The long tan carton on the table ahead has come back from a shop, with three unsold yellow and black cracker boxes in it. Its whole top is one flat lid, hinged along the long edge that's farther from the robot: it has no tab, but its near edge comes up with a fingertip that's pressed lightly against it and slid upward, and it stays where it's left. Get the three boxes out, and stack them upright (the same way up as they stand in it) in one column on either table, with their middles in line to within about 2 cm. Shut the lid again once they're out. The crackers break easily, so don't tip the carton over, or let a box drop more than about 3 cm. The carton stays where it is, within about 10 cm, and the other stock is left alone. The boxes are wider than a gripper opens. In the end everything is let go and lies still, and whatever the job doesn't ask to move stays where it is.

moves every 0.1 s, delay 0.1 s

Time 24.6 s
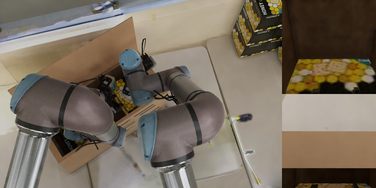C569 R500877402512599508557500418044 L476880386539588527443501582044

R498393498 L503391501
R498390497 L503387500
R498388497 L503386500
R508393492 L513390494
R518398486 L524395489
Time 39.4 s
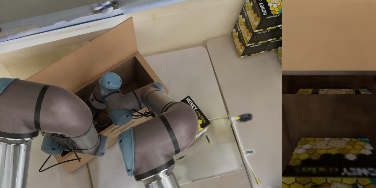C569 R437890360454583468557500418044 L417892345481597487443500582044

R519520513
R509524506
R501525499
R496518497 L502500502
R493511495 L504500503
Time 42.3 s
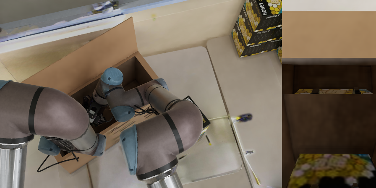C569 R444887365461588472557500418044 L420885347488599491442500582044

R509433506 L514434511
R519416513 L523417517
R528406519 L533407523
R534401523 L539402527
R538399525 L543399529
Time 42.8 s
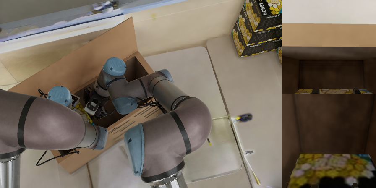C569 R448868368461588472557500418044 L424867351487599491442500581044

R540397526 L545398530
R544398526 L549399530
R547400525 L552400529
R561416519 L567416523
R575431513 L580431517
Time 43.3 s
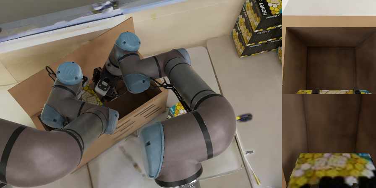C569 R463836377461588472557500418044 L439835360487599491442500581044

R589453504 L594453508
R598471498 L604471501
R604484493 L610484496
R607492490 L613492493
R609496488 L614496492
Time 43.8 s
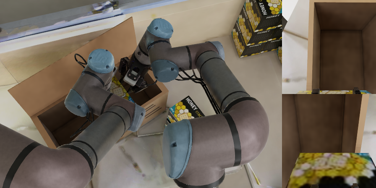C569 R488826378461588472557500418044 L464824361487599491442500581044

R609499487 L615499490
R610499487 L615500490
R610500486 L615501490
R610500486 L615501490
R610500486 L615501490
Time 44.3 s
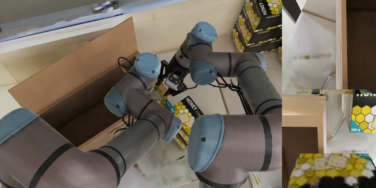C569 R522826375461588473557500418044 L498824358488599492442500582044

R604502487 L610502490
R599504487 L605504490
R575515489 L581515492
R553525491 L559526494
R531529493 L536529496
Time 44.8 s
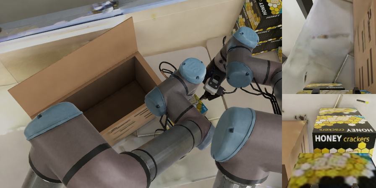C569 R552827372461588473557500418044 L528827355487599491442500581044

R516531495 L521530498
R507523496 L512521500
R502515496 L507513500
R500508497 L505506501
R499504497 L504502501
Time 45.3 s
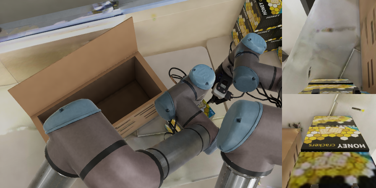C569 R559835371461588473557500418044 L535835354487599491442500582044

R499502497 L504500501
R498501497 L504499501
R498501497 L504499500
R498500497 L503499500
R498500497 L503499500
R498500497 L503498500
R498500497 L503498500
R498500497 L503498500
R498500497 L503498500
R498500497 L503498500
R504500501 L497498496
R509500505 L491498491
R511485506 L490479491
R511471507 L489460491
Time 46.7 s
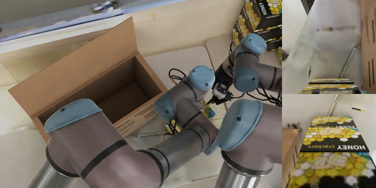C569 R559836371460588472557500418044 L534835353488599492442500582044

R516447506500499500510 L477445506503493499500
R520427505500499500510 L466436521506485499500
R532420505500499500532 L448442540510475498500
R542418505500499500532 L435451555514467498500
R544427504500499500536 L426459565516462498500
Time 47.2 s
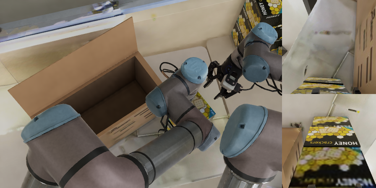C569 R566818373460587472558500418054 L525819358490599496431496573044

R543437503500500500534 L420465572518459497500
R532455502501500500522 L418468574518457497500
R521471501501500500512 L416469576518456497500
R512483500 L415470576518456497500
R507490499 L415469577519456497500
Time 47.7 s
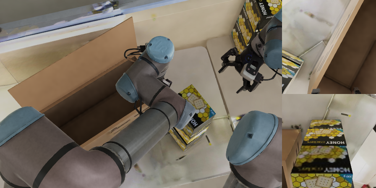C569 R575805374460587472558500418088 L504811378492599509409489540044

R504494499 L415469577519456497500
R502496499 L415470577519456497500
R501497499 L415471577518456497500
L415472577518456497500
L415472577518455497500
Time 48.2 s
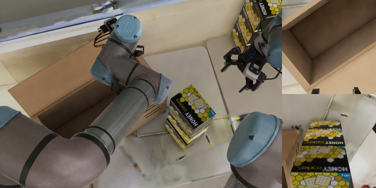C569 R577803374460587472558500418088 L477801405487596525401490488044

L414473576518455498500
L425499566516461498500
L436525555514466498500
L467543522509476498500
L494553492504485498500
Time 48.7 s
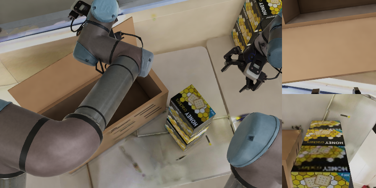C569 R577802374460588472558500419088 L456800425478592533415498448044

L522541459500492497500
L542529435496496496500
L555523421493498495500
L562519414492499494500
L562530413490500493500
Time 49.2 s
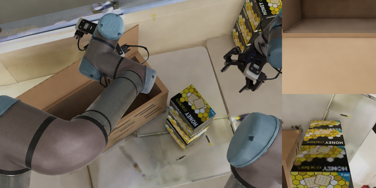C569 R577802374460588472558500419088 L465812410479593529419500442044

L561540414490500492500
L556555420489500492500
L552566426489500492500
L544576437489500492500
L537584446489500493500
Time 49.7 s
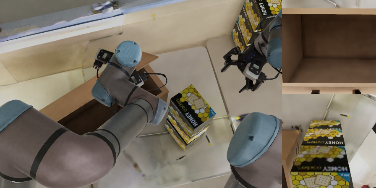C569 R576803374460587472558500418088 L482827386487597519418500442044

L527577459491500494500
L520568469492500495500
L513554479494500496500
L508543485495500497500
L505536490496500497500
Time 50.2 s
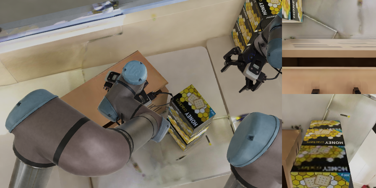C569 R576803374460587472558500418088 L489848376493599511418500442044

L503531492496500497500
L502529494496500497500
L501528496496500497500
L501521498497500498500
L500514499
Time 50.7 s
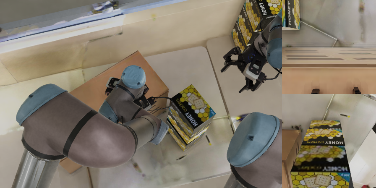C569 R576803374460587472558500418088 L490857374495600506418500442044

L500508499
L500503500
L500502500
hold
L500500500
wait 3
L502482497500500500514
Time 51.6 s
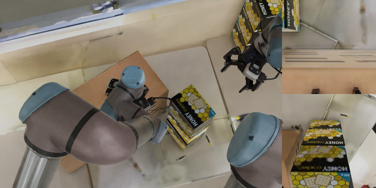C569 R576803374460587472558500418088 L491858374496600506419500442044

L504463494500500500514
L506441491500500500533
L508423489500500500533
L507422488500500500536
L507426488500500500530
